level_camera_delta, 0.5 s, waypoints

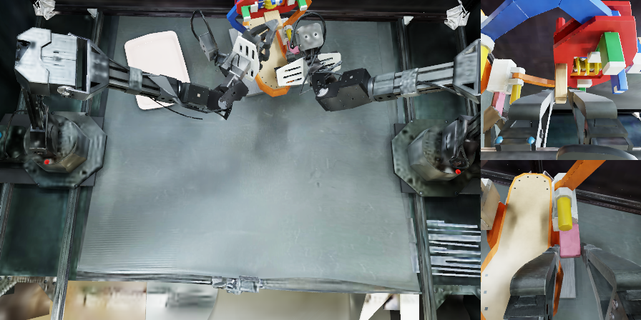R 143 823 520, -20 51 84, 96 -5 26, 21. L 81 721 520, 52 -2 85, -2 -100 -1, 14. Camera 937, 1 96 28, 100 -1 0

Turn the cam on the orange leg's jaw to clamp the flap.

R500501502501500496479 L499503501500500500486
